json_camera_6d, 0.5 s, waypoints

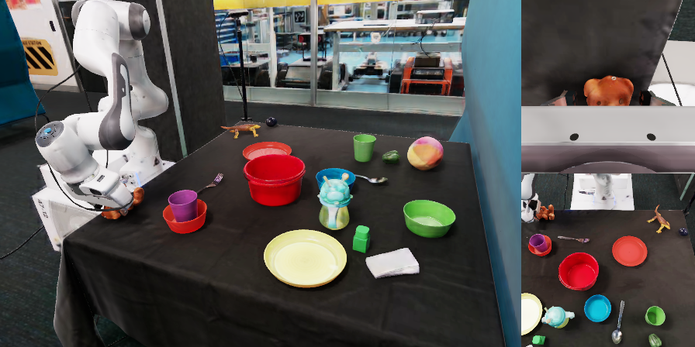R -426 98 968, 18 68 71, -92 -14 37, 80. Camera 541, -6 -89 -46
{"arm": {"position": [-0.426, 0.098, 0.968], "rotation": [-0.350, 0.719, -0.601, -0.918, -0.137, 0.371], "gripper": 0.080}}

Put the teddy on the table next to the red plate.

{"arm": {"position": [-0.426, 0.106, 0.971], "rotation": [-0.350, 0.719, -0.601, -0.918, -0.137, 0.371], "gripper": 0.069}}
